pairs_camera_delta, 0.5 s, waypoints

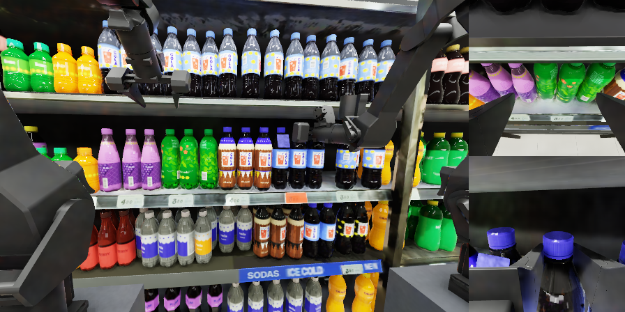R 244 -88 600, -41 -17 90, 91 -4 41, 25. L -211 -148 456, -8 55 83, 100 0 9, 86. Camera 194, 1 -99 -11

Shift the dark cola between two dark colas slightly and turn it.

R: position x=+0 y=+0 z=+0 rotation rx=+0.1 ry=-0.2 rz=-0.1 grip=+16 | L: position x=+0 y=+0 z=+0 rotation rx=+0.1 ry=+0.0 rz=+0.0
